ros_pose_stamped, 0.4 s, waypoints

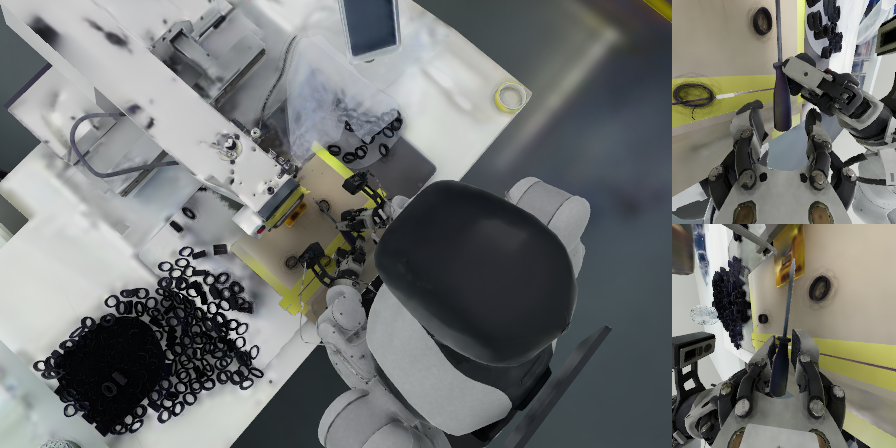R 298 -49 77, 57 56 -60, -4 -71 -70, 21. L 238 -26 86, 39 -66 -64, -5 -71 71, 55. Camera 178 111 1313, 11 -12 -99, -75 -66 0
right_pose: {position: {x: 0.2983, y: -0.0494, z: 0.0770}, orientation: {x: -0.885, y: 0.132, z: -0.268, w: 0.357}}
right_gripper: {position: 0.0205}
left_pose: {position: {x: 0.2375, y: -0.0262, z: 0.0862}, orientation: {x: 0.903, y: 0.054, z: 0.195, w: 0.380}}
left_gripper: {position: 0.0550}

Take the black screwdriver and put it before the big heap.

right_pose: {position: {x: 0.2983, y: -0.0494, z: 0.0770}, orientation: {x: -0.885, y: 0.132, z: -0.268, w: 0.358}}
right_gripper: {position: 0.0000}
left_pose: {position: {x: 0.2403, y: -0.0309, z: 0.0817}, orientation: {x: 0.903, y: 0.052, z: 0.195, w: 0.379}}
left_gripper: {position: 0.0503}
